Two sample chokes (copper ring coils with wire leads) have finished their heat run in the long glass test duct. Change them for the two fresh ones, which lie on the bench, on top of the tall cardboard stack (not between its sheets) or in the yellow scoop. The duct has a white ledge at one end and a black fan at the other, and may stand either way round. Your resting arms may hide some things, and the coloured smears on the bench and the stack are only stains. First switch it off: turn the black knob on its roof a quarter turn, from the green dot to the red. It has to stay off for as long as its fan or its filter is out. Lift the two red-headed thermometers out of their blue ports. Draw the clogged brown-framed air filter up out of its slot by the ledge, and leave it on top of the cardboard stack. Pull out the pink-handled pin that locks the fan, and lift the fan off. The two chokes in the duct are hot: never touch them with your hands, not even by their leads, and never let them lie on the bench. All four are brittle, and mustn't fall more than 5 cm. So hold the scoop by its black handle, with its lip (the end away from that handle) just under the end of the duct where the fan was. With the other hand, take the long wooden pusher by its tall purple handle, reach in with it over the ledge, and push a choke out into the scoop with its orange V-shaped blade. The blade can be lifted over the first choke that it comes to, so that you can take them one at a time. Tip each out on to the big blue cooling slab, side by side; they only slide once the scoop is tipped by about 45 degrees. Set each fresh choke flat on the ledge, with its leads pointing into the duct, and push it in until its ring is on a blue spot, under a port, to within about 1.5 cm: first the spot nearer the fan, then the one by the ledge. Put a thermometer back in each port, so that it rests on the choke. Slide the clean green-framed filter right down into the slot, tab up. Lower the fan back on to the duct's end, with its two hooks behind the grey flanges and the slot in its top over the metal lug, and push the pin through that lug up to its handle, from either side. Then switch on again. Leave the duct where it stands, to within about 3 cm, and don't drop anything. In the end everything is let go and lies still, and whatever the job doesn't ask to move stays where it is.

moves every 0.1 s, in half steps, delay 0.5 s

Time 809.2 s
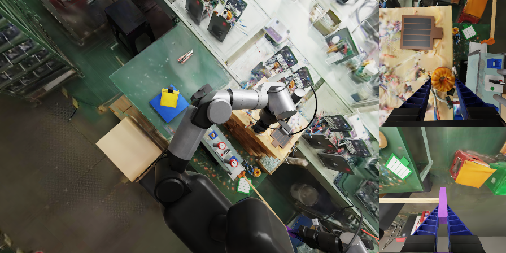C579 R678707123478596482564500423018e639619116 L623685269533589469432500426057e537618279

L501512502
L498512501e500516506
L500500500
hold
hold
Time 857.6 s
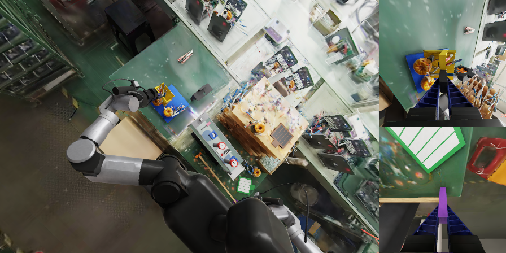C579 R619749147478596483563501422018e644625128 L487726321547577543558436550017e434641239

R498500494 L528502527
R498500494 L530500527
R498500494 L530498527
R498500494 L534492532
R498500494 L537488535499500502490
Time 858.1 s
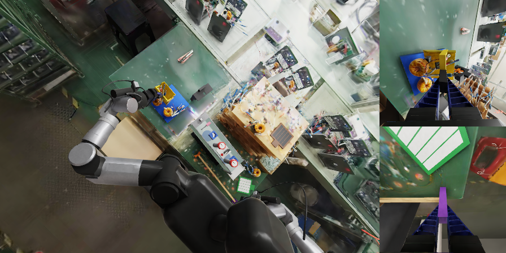C579 R619751148478596483563501422018e645627130 L490726323550574545555433549017e434645237

R498500494 L540480539497500505490
R499500496 L540476539497500505490
L523484525
R499500496 L519488522499502504490
R499500496 L520486526
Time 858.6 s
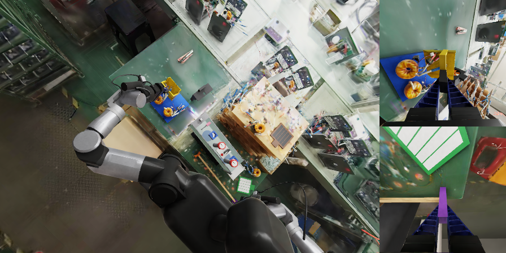C579 R619751147478596483563501422018e645627130 L499724331550575545555433550017e437642248

R499500496 L526482526499500504490
L510494512
L507496510
L508496512
L510494514499500502490
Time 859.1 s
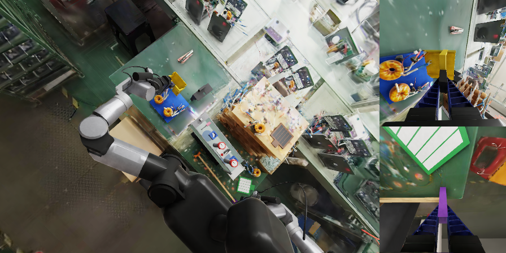C579 R619751147478596483563501422018e645627130 L507719339548577543557436551017e442636258

L505496511
L505496509
L502500506
L502500506
L502500506
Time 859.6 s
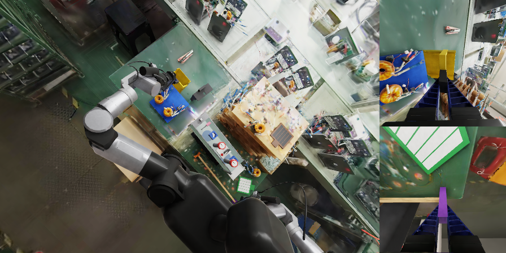C579 R619751147478596482563500422018e645627130 L512716342547578542558437551017e445633264

L504498505499500502490
L501500504
hold
L494504502
L496504501
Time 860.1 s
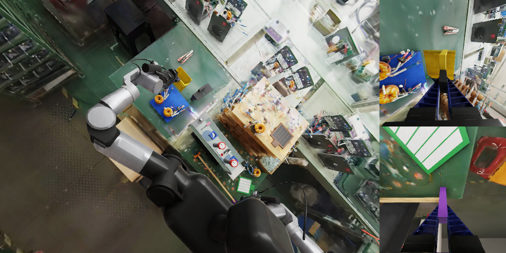C579 R619751147478596482563500422018e645627130 L514714345546578542558437552017e447632266

L496502499
L496502499
L496502499
L496504499
L496504499
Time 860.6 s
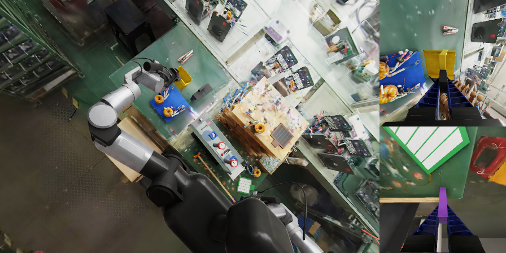C579 R619751147478596482563500422018e645627130 L515714345546578542559438552017e448631267

L496504499
L496502499
L496502499
L496502501
hold
hold
L498502499
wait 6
R500500500500500500528 L472492504500510508490
R500500500500500500527 L444482507498522515490
R501500502500500500522 L442478514499518513490
R501500504502500499505 L444476516501518512490
L437476511500522515490
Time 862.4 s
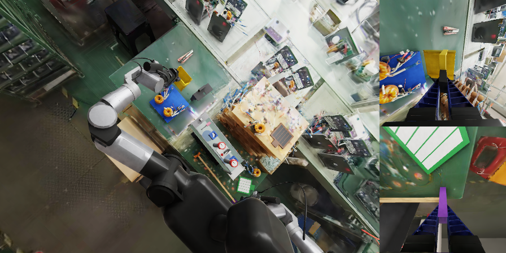C579 R619751147478596482563500422018e645627130 L514714345545579542559438552017e448631267

L444478514499516513490
L444478514500518515490
L439476511500522516490
L446478513501516512490
R508472506 L455486510499516513490
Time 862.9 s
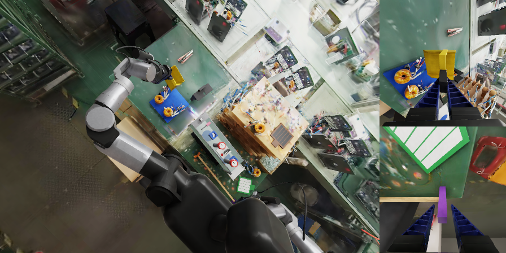C579 R619751147477596482563500422044e645627130 L501711346542585532575448540017e448633267

R513442511 L456492506500520515490
R520430519 L452494507500520515490
R521432517501508498518 L454502505499520517490
R524432512501518496518 L458506506499524519490
R519448507501516496510 L469508502498518515490
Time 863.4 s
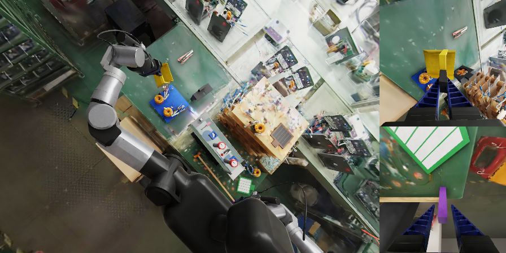C579 R619750147477596482563500422044e644626129 L487706348535590525587458525017e450631270

R526466518502522493514 L472516504498520515490
R532476524502530493513 L469526500499528519490
R543492542502534491508 L473532501500528523490
R546508554500534492500 L485538500498528521490
R533508543501520496500 L496528499497520513490
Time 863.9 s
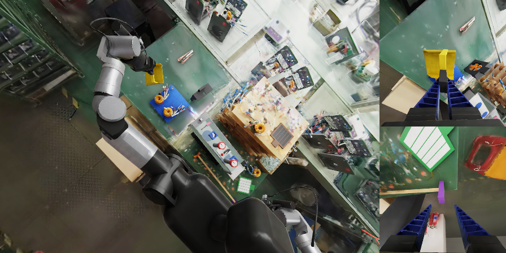C579 R623734149477596484557499418061e640619120 L476706349526595519596472507017e456629275

R534510538501520496500 L502530499499518511490
R541514549500528494500 L495542497499526519490
R534510540500520494500 L501538496499520513490
R532510541500520494500 L504536499499520513490
R539512551500528494500 L497546497499526519490
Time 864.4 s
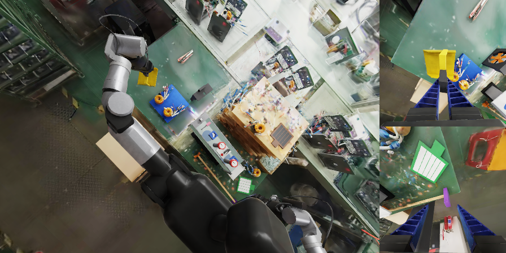C579 R631731157479597490533498406074e640617120 L470713349513598513598489484017e461633279

R532510541501520496500 L505538495497520513490
R532510539501522496500 L501536498499520513490
R539514551500530494500 L499546498499526519490
R533508543503520495500 L500540494497520513490
R532508541503520495500 L503536497498516509490
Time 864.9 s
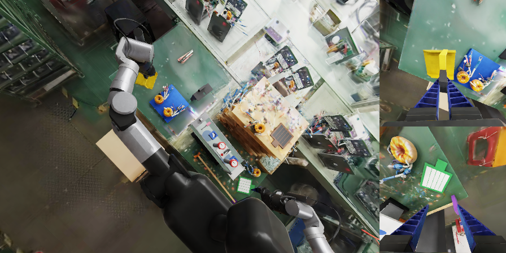C579 R640734168482598494512496401074e643619128 L469723349501599511594503466017e463638281

R539514549500528494500 L498546499499518513490
R531510543501520496500 L501540496498514509490
R529508538501518496500 L502530499499506504490
R532510541500522494500 L499528502
R531510543501520496500 L498532499
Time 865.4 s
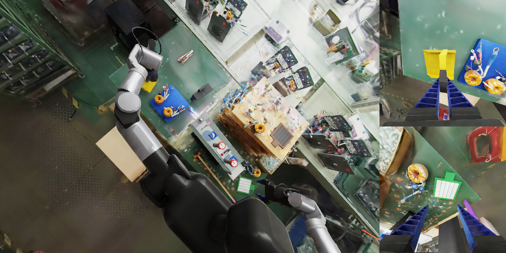C579 R648737178486599499491497400074e645621136 L469733348491599511585514449017e466644282

R517506524501512498500 L496516501
R516504519501510498500 L498504501
R514504521501512498500
R515504523499512498500
R512504520499508498500
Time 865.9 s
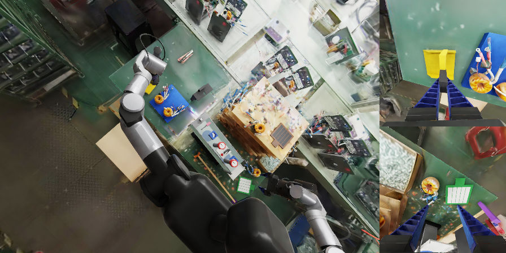C579 R656740188490599501471498404074e646624143 L470742348487598511580517443017e468650283

R511502516499506498500
R508502514502506499500
R506502513502504499500
R505502511499504498500
R506502513499504498500
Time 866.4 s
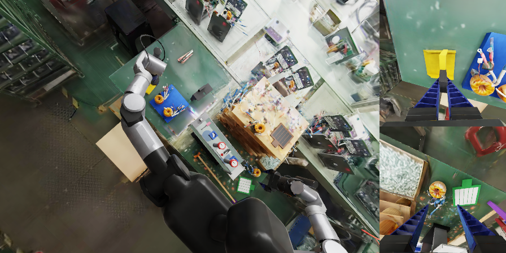C579 R660741193492600502461499408074e646626147 L470743348486598511580517443017e469651283

R508502512501504498500
R505500509
hold
hold
hold
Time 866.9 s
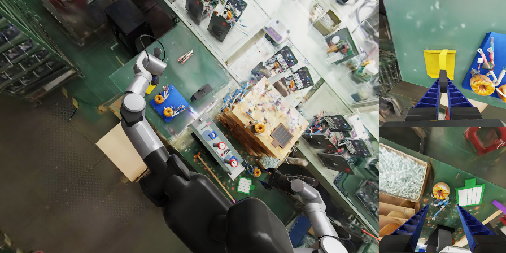C579 R662742195493600503457500410074e646627149 L470743348486598511580518443017e469651283

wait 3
R500530500500508500500 L500500500500500500529
R502560499500516500500 L500500500500500500529
R498560492499514502500 L500500500500500500523
R501546496498508501500 L500500500500500500505
R502542499
R499542502 L502500499
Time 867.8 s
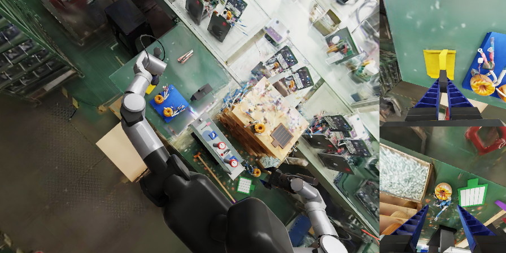C579 R663742197495600504455501411074e646628151 L469743348486598511580518443020e469651283

R500542500
R501526502502500501466 L503480497
R500508500501500502466 L507464494
R501498502500500500479 L509462495
R499498502500500500482 L509480495
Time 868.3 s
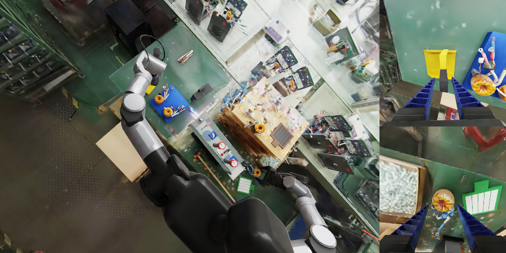C579 R663755196495600503448500415074e646636154 L469743348486598511580518443045e469651283

R499498504502500499482 L507484496
R501500504502500499482 L507482494
L505480496
L505484496
L505488496
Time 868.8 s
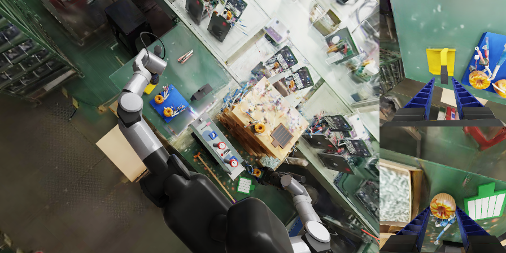C579 R663760196494600503448500415060e646641155 L470737348486598512580518443045e466647282

L505490496
L505490496
L508490498
L506490498
L506492498
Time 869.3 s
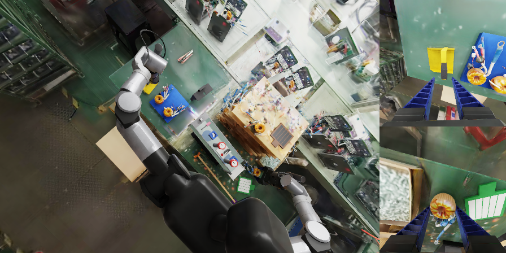C579 R662760197494600504448500415060e646641155 L470733347486598511580518443045e465643282

L504496499
L505500496
L503500497
L504500499
L504500499
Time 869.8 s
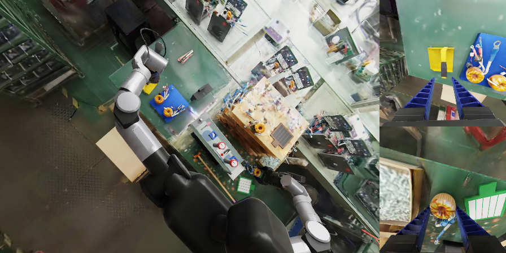C579 R662760197494600504448500415060e646641155 L471731347486598511580518443045e465642282

L504500499
L504500499
L504500499
L504500499
L504500499
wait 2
R497462490
R493424481500502500490
R489400468500510500490
R479398454498514501490
R477396446498516501490
R471396450501516502490
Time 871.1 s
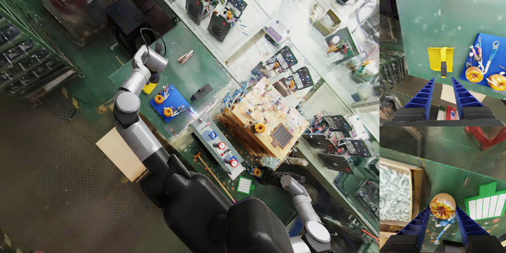C579 R662759196494600504448500415060e646639154 L471730347486598511580518443045e465642282

R448410461501518502490
R422422472500522500490
R411460494499516502490
R419492508501510502490
R427508512501508502490
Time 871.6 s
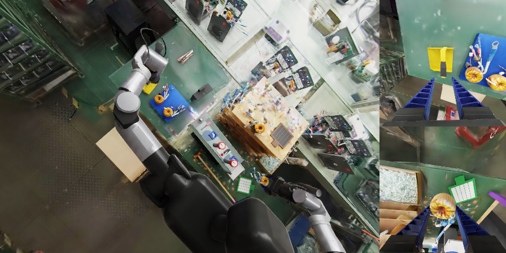C579 R660733186495600505438501422060e644619139 L471730347486598511580518443045e465642282

R444506507499506502490
R454506507498504501490
R459508509500504500490
R458508507500504500490
R468506505
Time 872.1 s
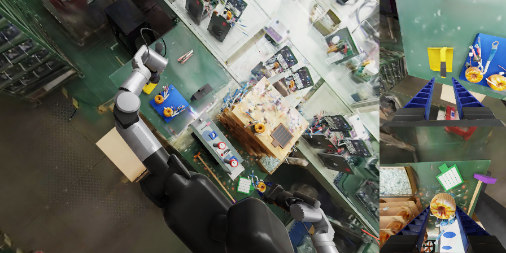C579 R643722183496600506425501433060e639610125 L471730347486598511580518443045e465642282

R472506504499500502490
R480504502499502502490
R482504501
R482504501
R484504502500502500490
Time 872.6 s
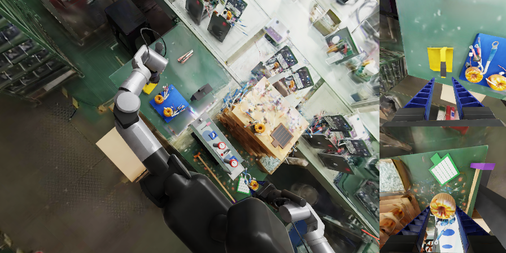C579 R632723186496600506422501438060e639609128 L471730347486598511580518443045e465642282

R484504502
R485504500
R491502498
R495502497
R495502497
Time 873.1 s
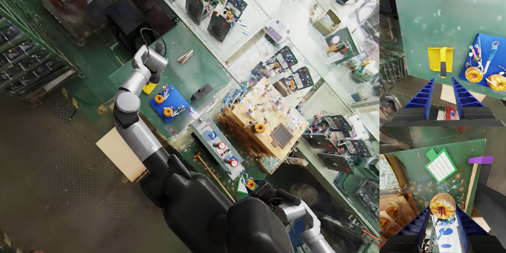C579 R628724187496600506421500439060e640608130 L471730347486598511580518443045e465642282

R498502499
R498500499
hold
hold
hold
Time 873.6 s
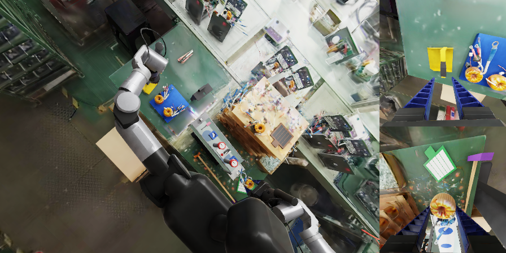C579 R626724187496600506420501440060e640608131 L471730347486598511580518443045e465642282

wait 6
R497502503
R492502508
R491502511
R491500513
R492500515
R492502515
R492502515
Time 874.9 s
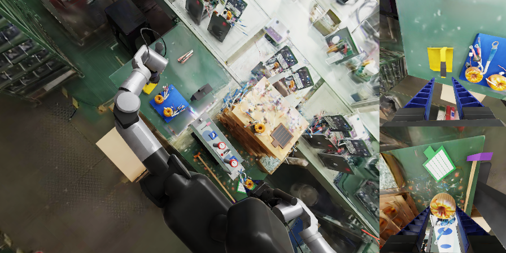C579 R626725187496600506420500439060e640608133 L471730347486598511580518443045e465642282

R491500513
R492500515
R492500515
R492500515
R492502515
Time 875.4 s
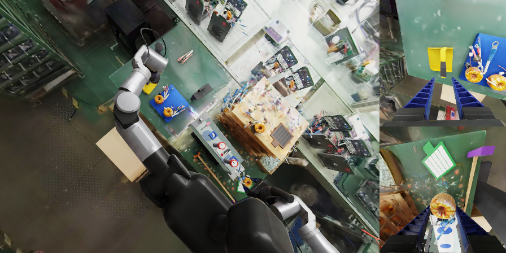C579 R623725190496600505420500439060e640608136 L471730347486598511580518443045e465642282

R492502515
R495500512
R495500512
R494500514
R492498515
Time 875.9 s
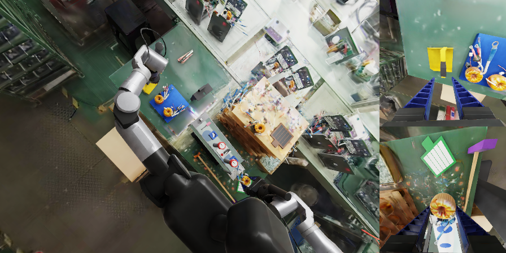C579 R621725192496600505420500439060e641607140 L471730347486598511580518443045e465642282

R494498514
R494500514
R492500517
R492500517
R492498515
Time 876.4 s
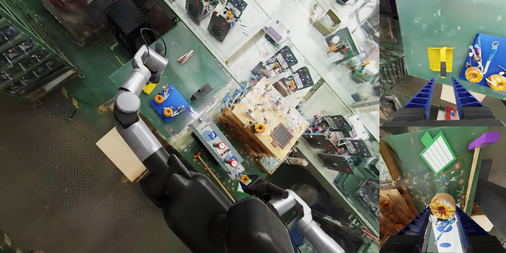C579 R619726194496600505421500439060e641607143 L471730347486598511580518443045e465642282

R494498514
R492500515
R492500517
R492500517
R492498515
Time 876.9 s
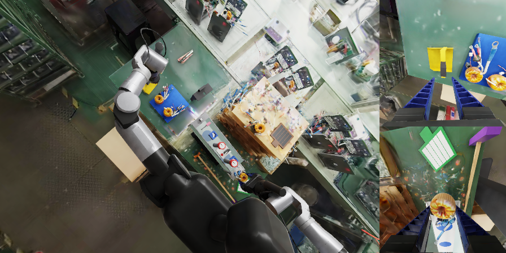C579 R617726197496600505421500439060e640607147 L471730347486598511580518443045e465642282

R493498512
R493500512
R494500514
R492500517
R492500517
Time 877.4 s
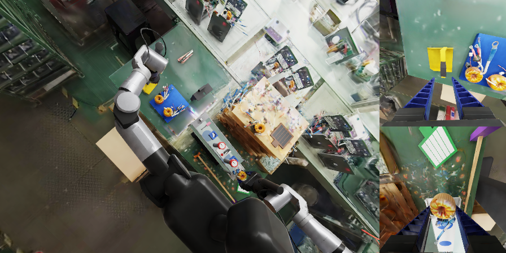C579 R615726200496600505421500439060e640607150 L471730347486598511580518443045e465642282

R492500515
R492500515
R492498515
R492498517
R492500515
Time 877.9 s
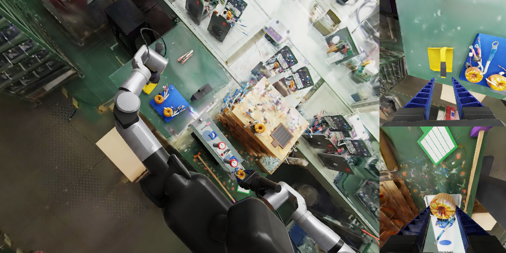C579 R613726202496600505421500439060e640607154 L471730347486598511580518443045e465642282

R492500515
R492500515
R490500517
R490500517
R493498512
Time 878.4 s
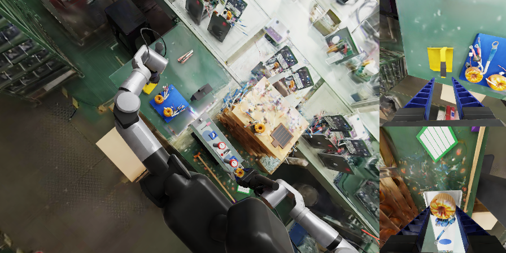C579 R611726204496600505421500439060e639607157 L471730347486598511580518443045e465642282

R496504509
R496510507
R498506507
R499506504
R499510504
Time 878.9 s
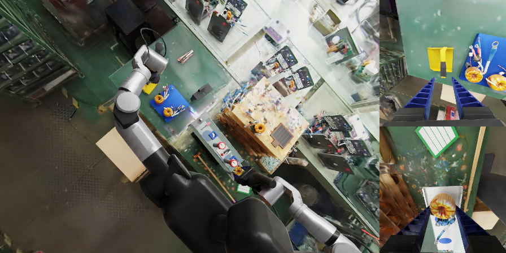C579 R609726207496600505421500439060e638607160 L471730347486598511580518443045e465642282

R499510504
R501504502
hold
hold
hold
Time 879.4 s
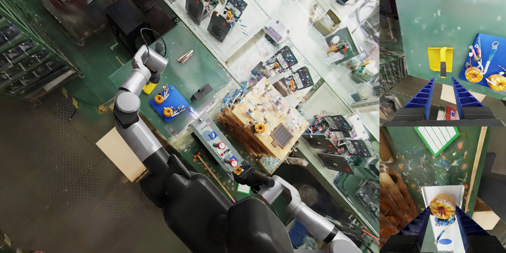C579 R609728208496600506421500439060e638608162 L471730347486598511580518443045e465642282

R501500502500502500522
R501500502500502500522
R501500502500500500516
hold
hold
hold
